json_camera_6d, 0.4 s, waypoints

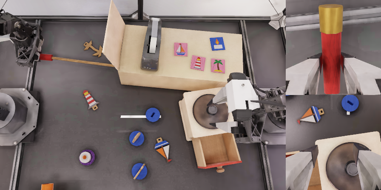R 188 48 557, -58 25 78, -1 -96 29, 44. L -388 -143 813, -9 29 95, 9 -95 30, 22. Camera 795, 1 -30 -95
{"right": {"position": [0.188, 0.048, 0.557], "rotation": [-0.818, -0.160, -0.553, -0.012, -0.956, 0.294], "gripper": 0.044}, "left": {"position": [-0.388, -0.143, 0.813], "rotation": [-0.992, -0.108, -0.061, 0.086, -0.950, 0.299], "gripper": 0.022}}

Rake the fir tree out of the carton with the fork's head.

{"right": {"position": [0.188, 0.048, 0.557], "rotation": [-0.817, -0.160, -0.555, -0.012, -0.956, 0.294], "gripper": 0.044}, "left": {"position": [-0.425, -0.138, 0.814], "rotation": [-0.990, -0.124, -0.070, 0.097, -0.947, 0.308], "gripper": 0.000}}
